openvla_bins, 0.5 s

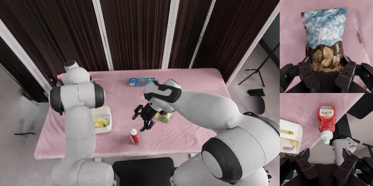R -13 181 952, -59 72 37, 53 69 -50, 78. L -430 2 1295, 2 57 82, 78 50 -37, 68. Camera 1102, -2 -57 -82

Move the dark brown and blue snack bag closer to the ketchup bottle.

128 128 128 128 128 128 234 148 130 127 128 128 128 204
